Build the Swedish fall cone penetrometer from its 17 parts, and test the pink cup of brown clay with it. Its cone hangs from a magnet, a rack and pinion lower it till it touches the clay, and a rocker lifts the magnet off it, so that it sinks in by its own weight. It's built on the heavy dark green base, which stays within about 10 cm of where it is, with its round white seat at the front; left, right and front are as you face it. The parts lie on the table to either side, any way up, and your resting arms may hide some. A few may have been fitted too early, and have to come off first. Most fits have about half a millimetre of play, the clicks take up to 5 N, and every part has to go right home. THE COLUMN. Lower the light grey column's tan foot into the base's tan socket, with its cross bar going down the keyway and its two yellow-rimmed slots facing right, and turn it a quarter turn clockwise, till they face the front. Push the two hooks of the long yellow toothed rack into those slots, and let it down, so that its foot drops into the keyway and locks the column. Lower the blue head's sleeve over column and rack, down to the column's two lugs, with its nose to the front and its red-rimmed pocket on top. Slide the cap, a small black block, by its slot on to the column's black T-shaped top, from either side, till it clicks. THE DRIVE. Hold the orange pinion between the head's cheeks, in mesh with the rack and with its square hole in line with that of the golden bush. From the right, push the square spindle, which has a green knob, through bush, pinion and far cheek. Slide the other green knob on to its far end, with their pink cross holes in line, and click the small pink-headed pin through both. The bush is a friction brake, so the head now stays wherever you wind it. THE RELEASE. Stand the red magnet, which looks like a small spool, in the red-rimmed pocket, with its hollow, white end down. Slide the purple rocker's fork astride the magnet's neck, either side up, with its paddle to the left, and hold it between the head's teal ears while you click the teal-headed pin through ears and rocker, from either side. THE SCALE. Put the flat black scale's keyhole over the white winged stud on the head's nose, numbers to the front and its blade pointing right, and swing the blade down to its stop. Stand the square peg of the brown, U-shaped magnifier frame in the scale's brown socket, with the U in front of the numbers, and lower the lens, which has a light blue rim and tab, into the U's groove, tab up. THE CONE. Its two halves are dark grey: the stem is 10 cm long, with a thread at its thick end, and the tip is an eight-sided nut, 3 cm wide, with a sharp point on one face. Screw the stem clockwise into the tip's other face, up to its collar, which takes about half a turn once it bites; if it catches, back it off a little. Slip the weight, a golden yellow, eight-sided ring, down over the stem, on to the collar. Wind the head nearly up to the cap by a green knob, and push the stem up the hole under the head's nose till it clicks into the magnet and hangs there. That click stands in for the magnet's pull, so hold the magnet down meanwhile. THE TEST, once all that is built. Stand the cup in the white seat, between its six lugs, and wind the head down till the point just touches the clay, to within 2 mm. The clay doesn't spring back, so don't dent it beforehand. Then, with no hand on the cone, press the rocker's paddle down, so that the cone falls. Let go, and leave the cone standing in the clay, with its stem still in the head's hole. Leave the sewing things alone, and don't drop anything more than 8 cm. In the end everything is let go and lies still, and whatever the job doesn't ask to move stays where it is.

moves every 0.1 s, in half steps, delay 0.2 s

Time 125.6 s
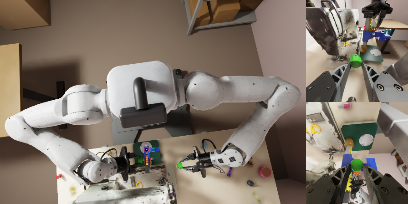C581 R487730211567574505492501600030e379674252 L533734203417551476473501596029e613656279

L413480533499522506490
L430484522499514504490
L455492509498508502490
L473496502e495518493
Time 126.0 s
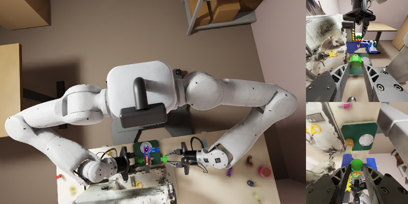C581 R487730211567574505492501600030e379674252 L515730211413548491490501599029e612659273

L488498499e498514502
L493500505
L497502505
hold
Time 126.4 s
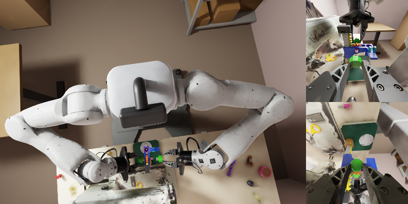C581 R487730211567574505492501600030e379674252 L510729211413548492492502600029e612661272

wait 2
L494498499
L492500498502500502490
L492500498
L494502499
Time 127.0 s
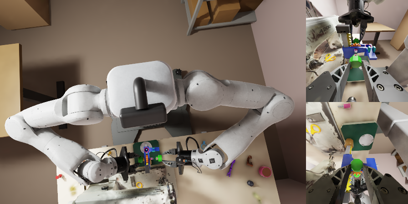C581 R487730211567574505492501600030e379674252 L509729212412548493493501600029e612662271

L494502499502500502490
L494502499
L496504499
hold
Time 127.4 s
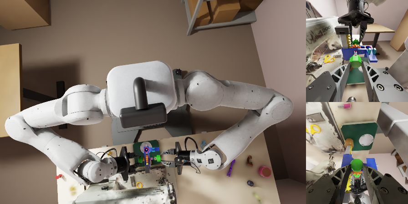C581 R487730211567574505492501600030e379674252 L508729212412546494493501600029e611663270

hold
L502502498
L502502498
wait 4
L502502500
L502502500502500498490
hold
hold
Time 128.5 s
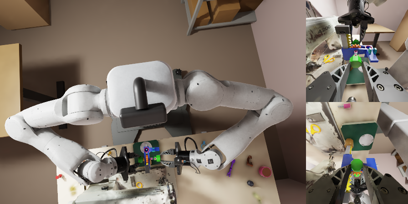C581 R487730211567574505492501600030e379674252 L507730212412546494493500600029e611663270

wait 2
L498500500502500502490
hold
L496500501
L494500501
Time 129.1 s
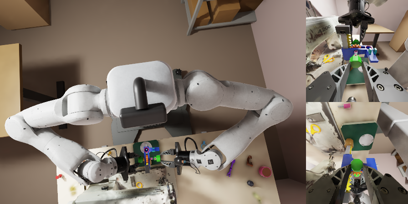C581 R487730211567574505492501600030e379674252 L507730212411546494493499600029e611663270

L492498500
L490498500
L489496502
L489496502
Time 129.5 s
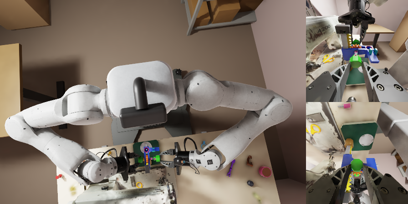C581 R487730211567574505492501600030e379674252 L507730211412546494493499600029e611663269

L490496500
L492498500
L492496500
L490496500
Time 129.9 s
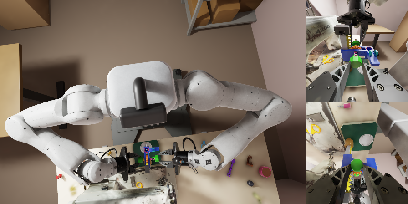C581 R487730211567574505492501600030e379674252 L505730212412546494493499600029e611664269

L488496499
L490496500
L490496500
L488496499
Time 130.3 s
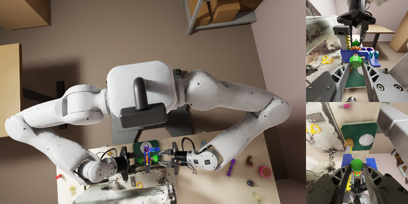C581 R487730211567574505492501600030e379674252 L504730212412547494493499600029e611664268

L490496500
L492496500
L490496500
L492496500
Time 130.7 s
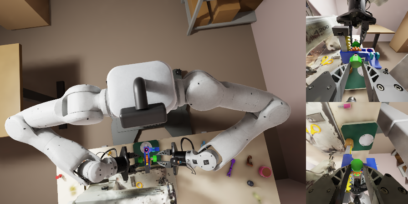C581 R487730211567574505492501600030e379674252 L503730211412547494493499600029e610665267

L494496501
L494496501
L494496501
L494496501
L494496501
L494496501
L494496501
L494496501
L496496501
L496496501
L496496501
L496496501
L496496499499500504490
L496496499
L494496499499502506490
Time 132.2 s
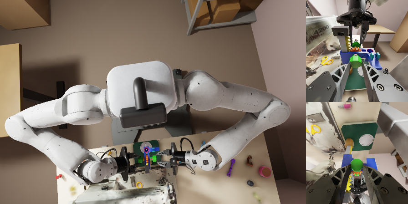C581 R487730210567574505492501600030e379674252 L503730211412546494493499600030e610665267

L494494499499502506490
L496494499
L498496500
L498496500
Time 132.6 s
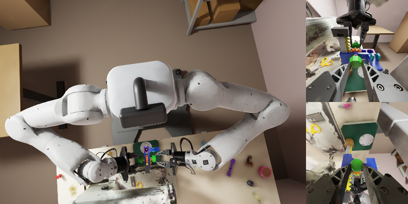C581 R487730210567574505492501600030e379674252 L502730211411545494493499600030e610666267

L498496500
L498496500
L498496500
L498496500
L498496500
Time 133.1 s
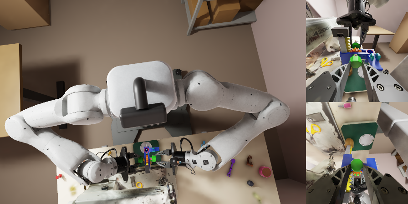C581 R487730210567574505492501600030e379674252 L502730211410544494493499600030e610666267

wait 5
R500500502500500500518 L498498500500500500514
R500500500500500500518 L500498498500500500509
R498502500500500500515 L500500498500500500507
R491510496 L510514500
R487504495 L514512501
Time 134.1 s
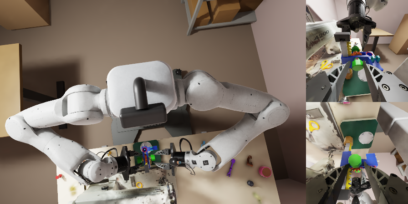C581 R489729211568573505492501600045e379674252 L501727211409542495494500600039e610666266

R487496495 L516508501
R478482495 L524500501
R470472498 L529494500
R465488493505508505471 L541486498
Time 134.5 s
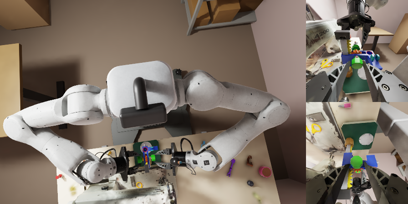C581 R486728211567574505492501600046e378671253 L502728211410543495494499600038e610665267

R464508488510514510471 L549480500
R469546481518524514483 L555478499
R475576474523534519500 L553476499
R482582480528542520500 L541482498
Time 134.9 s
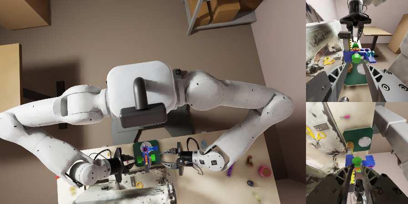C581 R480728209564576504500495600019e376666254 L510725212410543495494499600038e612661272

R484576480528546520500 L531488496
R481554486528554522500 L517496497
R477536491529560527500e496460450 L509500496
R468522495526562530500e494444441 L505500497
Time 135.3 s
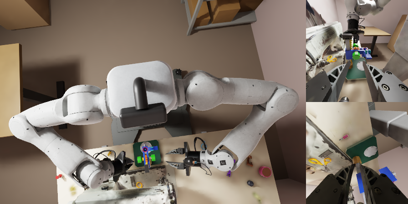C581 R476743204553585501533478592018e380676253 L517721213410543495494499600038e613658276

R458522495529572535500e502464451 L505500497
R449522500531584539500e508486461 L505500497
R444524503532592541500e514502462
R441526510532598543500e520516465
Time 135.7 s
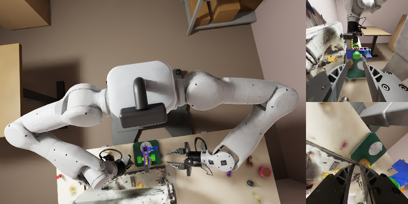C581 R474746202543590496564472572018e380673246 L517721212410543495494499600038e613657276

R437528517531600545500e523526466
R444534523529584539500e525530470
R463534523521560529500e523528478
R488528508506524511500
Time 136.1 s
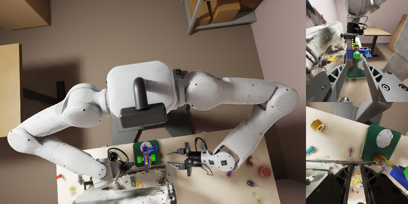C581 R467749200522597491595481525018e382675242 L517721212410543495493499600038e613657277

R498522500502506502500
R498514502
R498506502
hold
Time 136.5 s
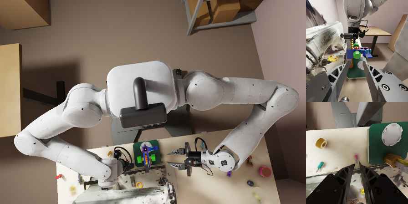C581 R464754201512599493599488506018e385678239 L517721212410543495493499600038e613657277

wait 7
R502504498502496500505
R505508497504494501505
R507518495508492502500
R507528495510490502500
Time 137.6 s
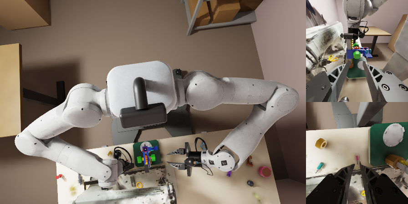C581 R464755202511599495599489507021e386679239 L517721212410543495493499600038e613657277

R507532495506492501500
R505534497504496501500e510502484
R504528501e505496487
R500520498
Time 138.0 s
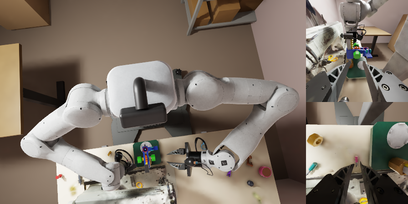C581 R465761201511599500599489512022e389682236 L517721212410543495493499600038e613657277

R504512499
R504508501
R504504501
R502500500
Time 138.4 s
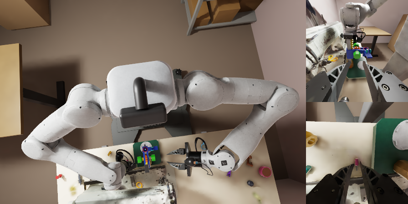C581 R465764201510599501599490512022e390682235 L517721212410543495493499600038e613657277

R502500500500500500478
R502500500500500500478
R502500500500500500490
R500500500500500500493
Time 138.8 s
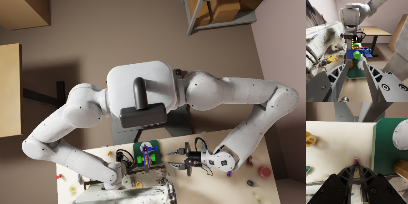C581 R465765201510599501599490512009e390682235 L517721212410543495493499600038e613657277

R500500500500500500493
R500500500500500500493
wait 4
R500494500 L498494500490506498494
R500488502 L496488499478510495494
R502466500500502498493 L487472501459522491500
R504448499501506496493 L483464503446532487500
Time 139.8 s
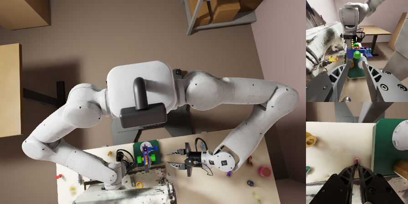C581 R465764201510599501599490512008e390682235 L518721212410544495496504600035e613657277

R515430499503520484493 L482456500436538484500
R522420505507534475493 L482452500430542485500
R525414507515548468493 L482452500430544485500
R532414513522556464493 L482452500431544486500
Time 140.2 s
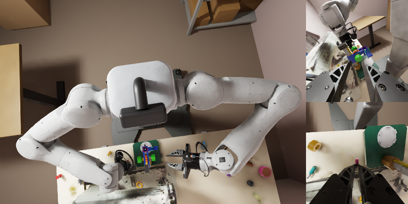C581 R468754203518598504598482500008e386677236 L515714212414551496521542589033e613655277

R530414512528558465493 L479452502433546486500
R530414514532556466493 L479452502434550484500
R530414512536552465493 L477452501435552486500
R530416514540550465493 L477452501435552486500e497514477
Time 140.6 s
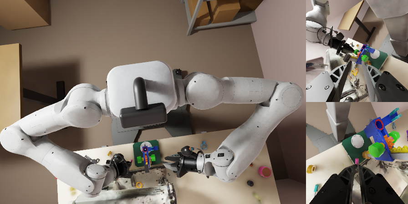C581 R475736206545589509582463457008e379667243 L512706212419559497551572548033e613654276

R528418512545548469493 L479454504437554487500e496518472
R529418516547546469493 L476456507441556488500
R530416514552542468493 L476456505442556486500
R529418518556536469493 L477452503439558487500
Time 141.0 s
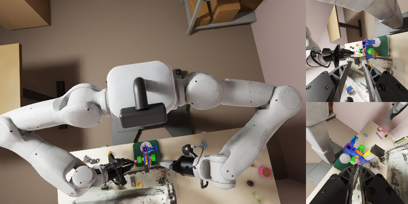C581 R482718209570570514549466420008e375657249 L509697212425566498566574490033e612655271

R528422514555532471493 L477452503441560488500
R526428514554528475493 L477454501444560486500
R520448512541518482493 L487452501437568481500e489372467
R514466511527510487493 L490444500429578479500e481394463
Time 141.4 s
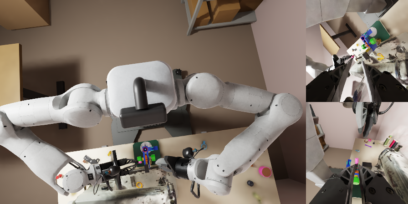C581 R488702212586548516523491403008e374651253 L505689213429570499559559445033e611654264

R507482506514504493493 L488454499435574478500e478420461
R502496502 L483470503445566480500e476440458
L475498503466542487500
L471520502485520493500
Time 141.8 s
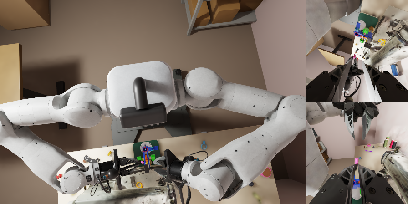C581 R491694214592535517514511402008e373649254 L501681213436577499527522406033e609638258

L477526503496510497500
L482526506e489480485
L491516504e493480494
L499508504
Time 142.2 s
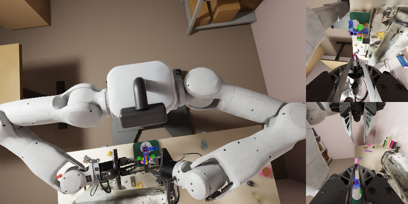C581 R491694214592535517514511402008e373650254 L497683212439579499514510401033e606633252

L499502504
L499504506
L499504506
L499504506
